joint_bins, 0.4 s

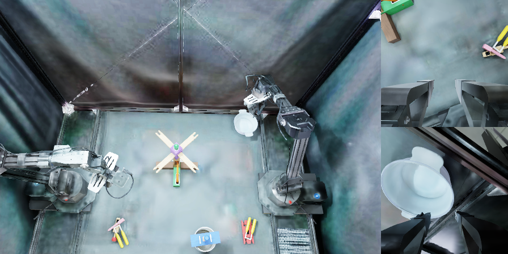R joints -78 27 -7 2 91 -19, 374 -381 88, -38 -4 -92, 50 -85 -17, 28. L joints 4 -35 39 -3 73 27, 7 254 200, -6 -22 -97, -92 39 -3, 28. Camera -253 -18 1228, 43 -3 -90, 1 -100 3

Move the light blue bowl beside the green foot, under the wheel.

127 132 128 128 125 128 115 114 127 130 136 136 113 121
